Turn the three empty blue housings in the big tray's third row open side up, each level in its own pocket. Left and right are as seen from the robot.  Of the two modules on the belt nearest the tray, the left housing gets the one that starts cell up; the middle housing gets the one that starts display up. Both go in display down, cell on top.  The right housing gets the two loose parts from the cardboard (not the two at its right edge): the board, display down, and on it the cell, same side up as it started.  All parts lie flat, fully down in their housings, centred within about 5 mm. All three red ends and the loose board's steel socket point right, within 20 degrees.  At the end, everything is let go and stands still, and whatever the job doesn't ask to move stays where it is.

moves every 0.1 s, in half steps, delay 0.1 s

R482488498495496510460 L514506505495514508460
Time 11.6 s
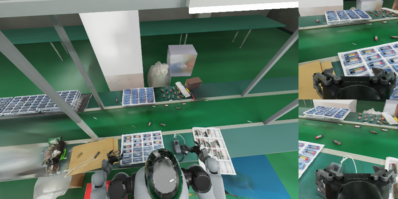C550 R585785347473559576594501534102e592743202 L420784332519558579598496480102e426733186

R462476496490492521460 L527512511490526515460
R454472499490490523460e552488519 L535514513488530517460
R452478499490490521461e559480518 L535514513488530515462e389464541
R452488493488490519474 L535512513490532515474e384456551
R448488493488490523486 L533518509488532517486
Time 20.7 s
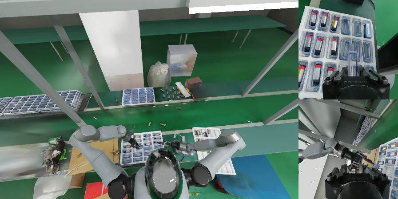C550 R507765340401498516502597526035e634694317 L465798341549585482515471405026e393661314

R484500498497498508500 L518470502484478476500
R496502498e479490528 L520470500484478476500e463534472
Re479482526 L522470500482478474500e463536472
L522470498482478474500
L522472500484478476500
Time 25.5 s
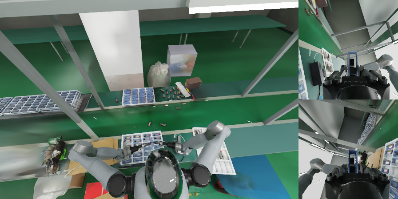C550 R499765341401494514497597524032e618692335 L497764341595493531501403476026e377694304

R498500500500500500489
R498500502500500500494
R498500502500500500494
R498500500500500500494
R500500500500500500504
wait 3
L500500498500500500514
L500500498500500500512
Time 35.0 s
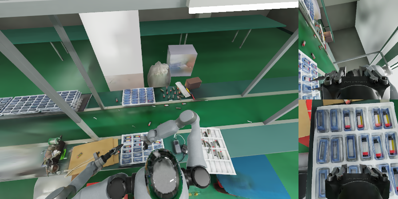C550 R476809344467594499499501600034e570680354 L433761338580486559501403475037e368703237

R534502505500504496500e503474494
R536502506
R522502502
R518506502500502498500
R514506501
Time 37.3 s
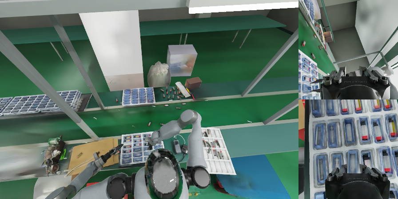C550 R487815344471596501503500600034e571678354 L433761338580486559501403475037e368703237

R498512498
R500512500
R500512500
R500512500
R500506500
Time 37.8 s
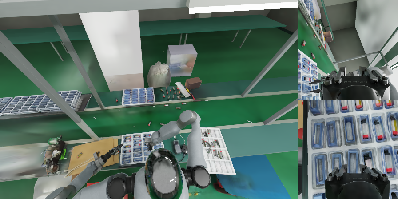C550 R487818344471596501503500600034e570680354 L433761338580486559501403475037e368703237

hold
hold
hold
R498502500500498500485
R498502500500498500485
R500500500498500500490
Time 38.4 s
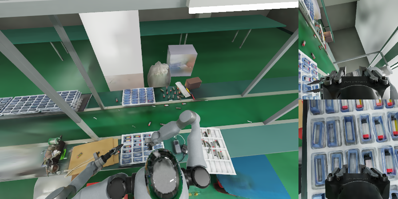C550 R487818344471596501502500600028e570681354 L433761338580486559501403475037e368703237

R500500498498500500494
R500500500500500500494
R500500500500500500494
R500488500500500500504 L522500500500504500500
R500476500 L544502498500508502500
R498468500 L554502499500508502500
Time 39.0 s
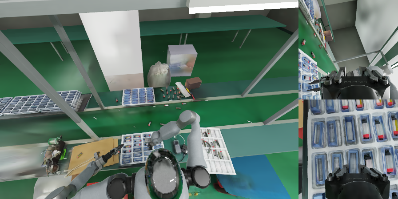C550 R487817344472596500502501600026e570680354 L436762338581487557501403476037e368703238

R498466500 L556502500500508502500e499510510
R498462500489508511500 L556500500500510500500e499516508
R500458500480516520500 L554498499500508500500
R507458507478520524500 L554502499500508502500
R506458501477518526500 L556500500500510502500
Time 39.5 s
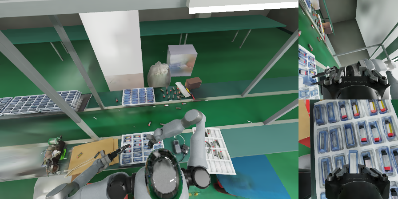C550 R487809343463593493509511599026e580677352 L450763338585488551501403476037e367706241

R510460503477520526500 L556500500500508502500
R512464501476520524500 L554500499502508500500
R514466499476520524500 L556500500500508500500e513548487
R514464501478520524500 L554500503500508502500
R518466502476520524500 L554498499502508500500
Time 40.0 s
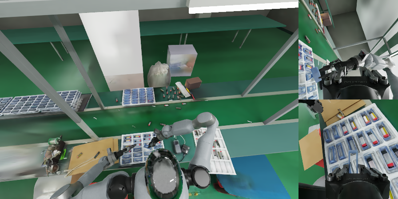C550 R489798343440578483520535591026e600680345 L464764338589491545502403476037e369714241

R518466500475518526500 L554498501502508500500
R518468502477520526500 L554500501500508502500
R518468502476520524500 L554498503500508502500
R518466500476518524500 L554498501500508500500
R520468504478520524500 L554498501500508500500e508532521
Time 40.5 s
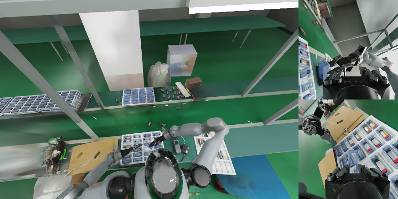C550 R492789341421558479523560577026e615686336 L478764338592492538502403476037e372725241

R520468502476520524500 L554500503500508502500e505528527
R520468500476520524500 L554500503500510502500
R518468502476520524500 L542498504500508500500
R518468500476518524500 L530496505
R518468500478518524500 L516498504e494494523
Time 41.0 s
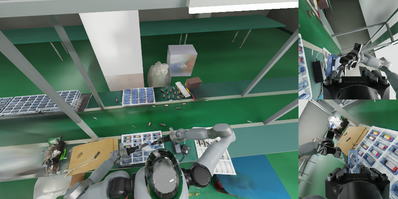C550 R496779341407534483519580557026e625693328 L490765339595493532501403476037e375733245

R518466502478520524500e516508481 L506500499e488482525
R516464500475520526500e509504487
R515470495478516522500
R510484497487510513500
R506484497489508511500 Le490486515
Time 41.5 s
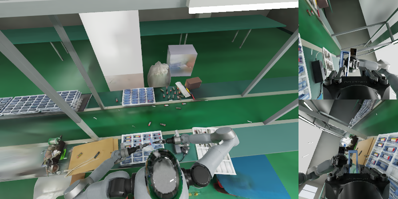C550 R499771341401512494509592537026e630696323 L492765339595493531501403476037e374732248

R504478500489508513500e493494507 Le490484519
R502482498489508511500e489490513
R500488496491506507500
R500486496493504507500
R498488498493504509500
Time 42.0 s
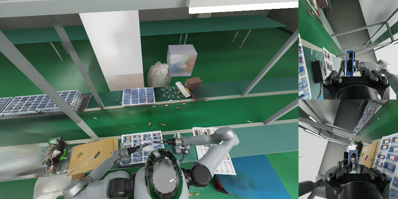C550 R500767341400503501503596528026e629696324 L492765339595493531501403476037e373730250

R492490499493506509500e482498520 Le492486515
R490492501493506509500e477496528 Le492486517
R492496495496502504500
hold
hold
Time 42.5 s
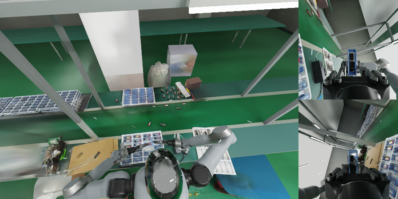C550 R499765341400497505498597523026e627696326 L492765339595493531501403476037e372728251

hold
hold
hold
hold
hold
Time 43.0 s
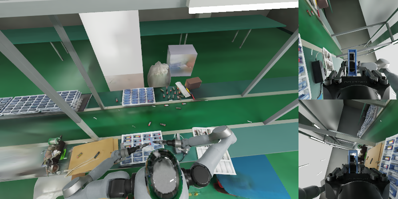C550 R499765341400497505498597523026e627696326 L492765339595493531501403476037e372728252

hold
L507498507
L513496509
L515496508
L510498503
L510496503
